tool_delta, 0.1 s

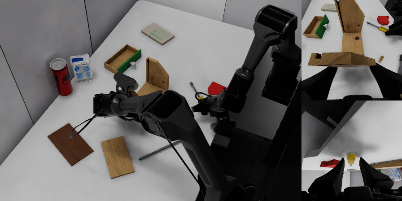R 189 1005 812, -21 79 57, -94 0 -35, 37. L -62 956 771, 34 74 57, 86 0 -51, 88. Camera 1023, 0 77 64, 100 0 0

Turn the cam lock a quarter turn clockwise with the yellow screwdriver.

R500497504501499501500 L500500500500500500493
